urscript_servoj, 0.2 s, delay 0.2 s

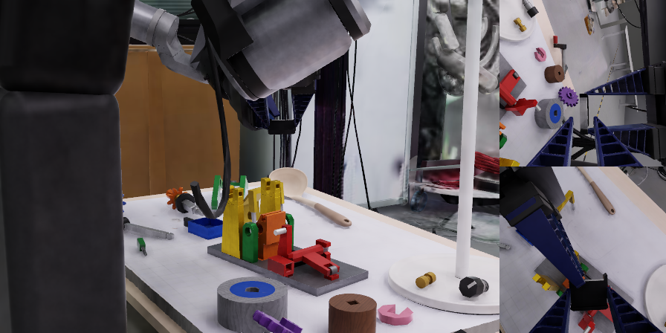R joints -24 -33 45 -138 -24 83 -76, 287 3 231, 39 49 -78, 82 -58 5, 40. L joints -28 52 -45 -89 132 53 115, 292 28 227, -2 -95 -32, -26 -30 92, 23. Camera -261 -909 385, 47 86 -21, 88 -48 0
servoj([-0.4219, -0.5700, 0.7897, -2.4024, -0.4145, 1.4571, -1.3249]) # right
rq_move(157) # right
servoj([-0.4968, 0.9060, -0.7918, -1.5519, 2.3066, 0.9287, 2.0152]) # left
rq_move(198) # left

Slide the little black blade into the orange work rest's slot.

rq_move(255) # right
servoj([-0.4899, 0.9222, -0.7781, -1.5503, 2.3189, 0.9507, 2.0221]) # left
rq_move(195) # left
